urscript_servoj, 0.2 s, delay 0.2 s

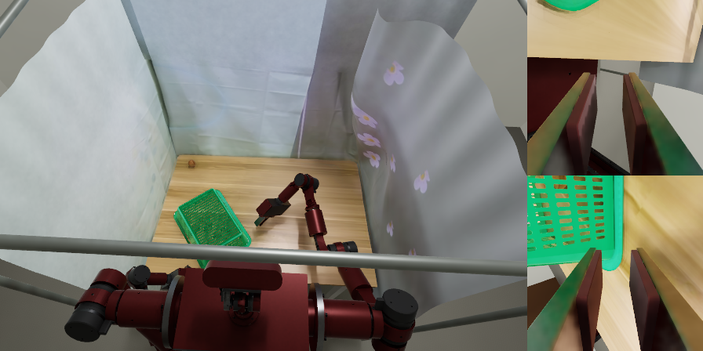R joints 144 -99 -97 -40 44 110 -14, 430 -15 71, -41 58 -70, 40 -58 -71, 16. L joints -61 -119 81 -145 -35 115 -4, 173 207 49, 16 -77 -62, 11 -61 79, 15. Camera -97 -39 1393, 51 1 -86, 5 -100 2
servoj([2.5100, -1.7345, -1.6939, -0.6961, 0.7713, 1.9135, -0.2366]) # right
rq_move(211) # right
servoj([-1.0694, -2.0686, 1.4222, -2.5327, -0.6108, 2.0156, -0.0712]) # left
rq_move(214) # left

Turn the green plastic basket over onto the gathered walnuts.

servoj([2.5093, -1.7319, -1.6927, -0.7013, 0.7743, 1.9152, -0.2434]) # right
rq_move(213) # right
servoj([-1.0868, -2.0880, 1.3932, -2.5307, -0.6290, 2.0487, -0.0665]) # left
